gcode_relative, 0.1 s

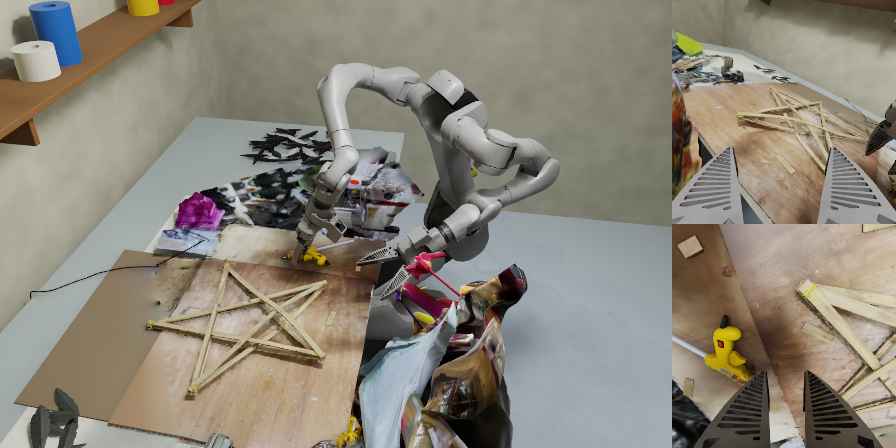R 486 23 89, 27 -26 -93, 72 69 2, 47. L 343 273 143, 91 3 -41, 15 -95 28, 119. Camera 887 1488 1247, -28 -78 -56, -94 34 0

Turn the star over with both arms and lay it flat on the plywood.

T1 G91 G1 X11.3 Y12.1 Z-0.4 A-0.7 B-1.4 C6.1 S47.7
T2 G91 G1 X0.0 Y0.0 Z0.0 A0.0 B0.0 C0.0 S118.9
